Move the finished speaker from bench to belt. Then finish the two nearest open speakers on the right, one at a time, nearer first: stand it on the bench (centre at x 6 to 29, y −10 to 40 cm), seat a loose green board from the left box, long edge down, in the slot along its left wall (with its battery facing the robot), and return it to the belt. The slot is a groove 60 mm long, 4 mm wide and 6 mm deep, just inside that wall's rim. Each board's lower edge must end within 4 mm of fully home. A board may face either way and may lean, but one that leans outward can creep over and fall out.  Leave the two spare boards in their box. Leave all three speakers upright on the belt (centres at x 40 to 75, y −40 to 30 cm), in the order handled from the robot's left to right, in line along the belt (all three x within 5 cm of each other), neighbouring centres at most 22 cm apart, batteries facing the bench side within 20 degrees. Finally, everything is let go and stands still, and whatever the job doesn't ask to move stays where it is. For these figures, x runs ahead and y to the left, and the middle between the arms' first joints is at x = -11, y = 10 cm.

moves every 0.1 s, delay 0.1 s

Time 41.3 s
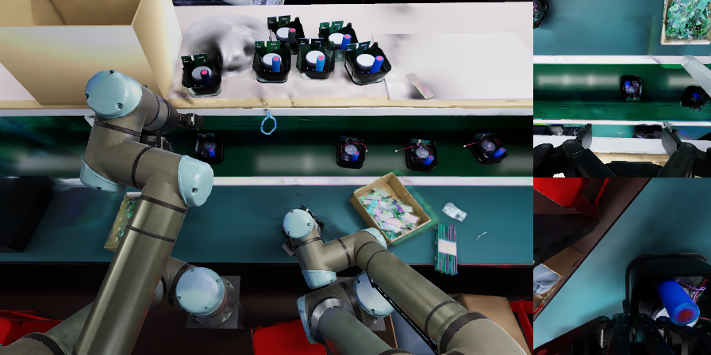C560 R532749333525594522434500575005 L436651376504586552400502505088

R498500516500493500495
R498499516500494500495 L499501500
R498499517500494500495
R498500517500494500495 L499502499
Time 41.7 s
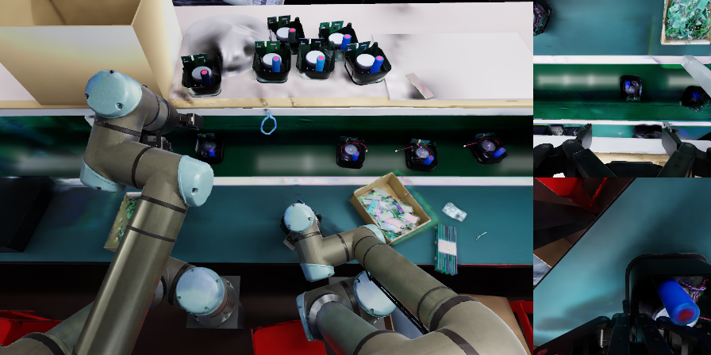C560 R532749339523594524428500569005 L436651376504586552400502505088

R498500517500493500495 L499502499500499500500
R498500517500494500495 L499502499
R499499517500494500495
R499500517500494500495 L498504498500498499500
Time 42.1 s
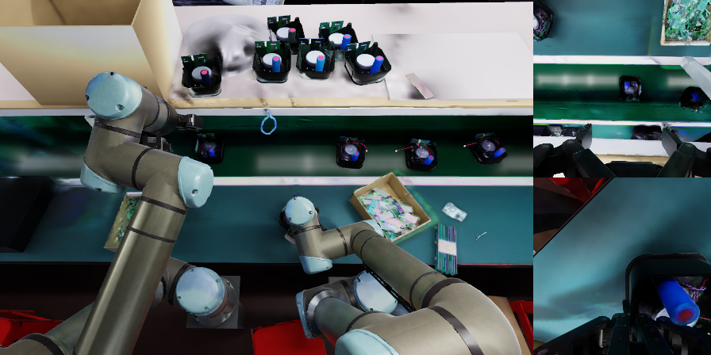C560 R531749345521594526422500563005 L436651376504586552400502505088

R499500517500493500495 L496506497500497499500
R498500517500493500495 L494508497500496499500
R498500517500494500495 L493508497500497499500
R498500517501494500495 L493509497500497499500
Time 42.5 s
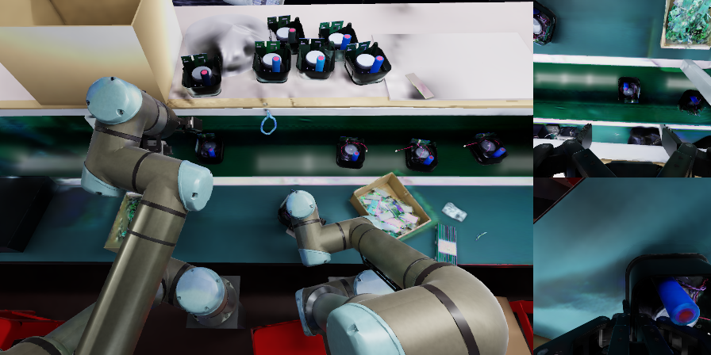C560 R530749351519594528417500556005 L435653375503586552400503501088

R499500517501494500495 L494508496500497499500
R499500516500494500495 L495508497500496499500
R499500517500494500495 L494508497500496499500
R498500517500494500495 L493508497500496499500
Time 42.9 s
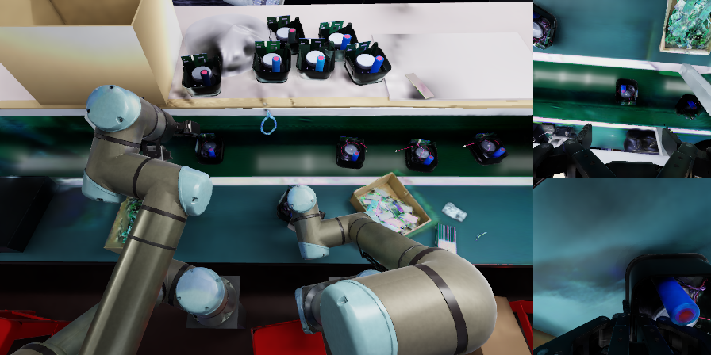C560 R529749357517594530413500550005 L433656374502586552400504497088

R498500517500493500495 L493508496500496499500
R498499517500493500495 L494508496500496499500
R499500517500493500495 L494508497500496499500
R499500517500494500495 L494508497500497499500
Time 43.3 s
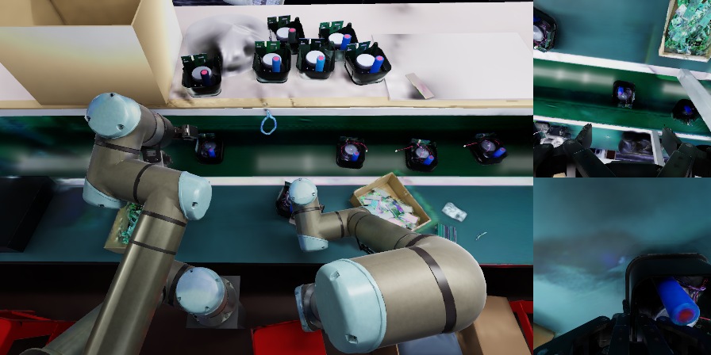C560 R528749363514594531409500542005 L431659372501586552400505493088

R499500517500494500495 L493508497500497499500
R498499517500494500495 L494508496500497499500
R498499517500494500495 L494508496500496499500
R498500516500494500495 L494508496500496498500
